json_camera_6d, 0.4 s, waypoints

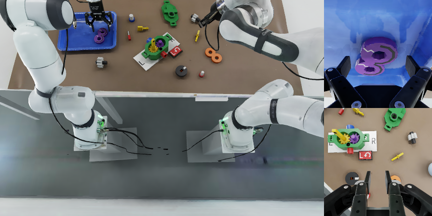R 189 -383 905, -30 -1 95, 75 -61 23, 30. L -353 -448 1171, 1 74 67, 100 -4 3, 89. Camera 1001, 1 -31 -95
{"right": {"position": [0.189, -0.383, 0.905], "rotation": [-0.585, -0.788, -0.191, 0.755, -0.615, 0.229], "gripper": 0.030}, "left": {"position": [-0.353, -0.448, 1.171], "rotation": [-0.046, -0.672, 0.739, 0.999, -0.040, 0.026], "gripper": 0.089}}

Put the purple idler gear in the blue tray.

{"right": {"position": [0.189, -0.383, 0.904], "rotation": [-0.584, -0.789, -0.191, 0.755, -0.615, 0.228], "gripper": 0.031}, "left": {"position": [-0.335, -0.481, 1.134], "rotation": [-0.053, -0.676, 0.735, 0.998, -0.047, 0.028], "gripper": 0.089}}
